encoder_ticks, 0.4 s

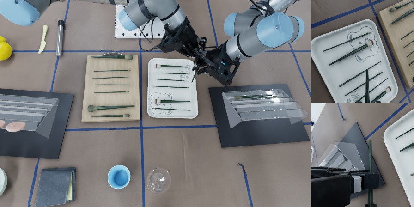R joints 16 -35 81 -51 86 109, 388 223 182, 33 61 -72, -34 -63 -69, 8. L joints -48 -114 -101 -110 -145 -38, 436 208 182, -22 -38 -90, -41 -80 44, 24. Camera 847 -13 808, -40 8 -91, 6 100 6
2235,1653,2967,1465,3027,3294,8,1499,753,898,802,404,1613,24

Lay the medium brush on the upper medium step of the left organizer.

2235,1653,2967,1465,3028,3294,27,1500,753,898,806,408,1613,0
